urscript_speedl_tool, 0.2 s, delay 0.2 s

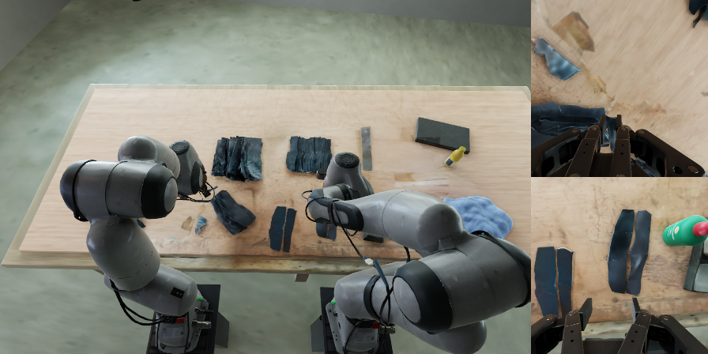R 217 1034 482, -1 100 0, 99 0 -13, 58. L -275 1112 624, 4 100 8, -56 -4 83, 18. Camera 1178, -1 85 53, 100 1 0

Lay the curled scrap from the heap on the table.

speedl(in_tool([0.000, 0.000, 0.000, 0.00, 0.00, 0.00]), a=5) # right
rq_move(91) # right
speedl(in_tool([-0.005, -0.004, 0.038, -0.01, -0.02, -0.15]), a=5) # left
rq_move(254) # left
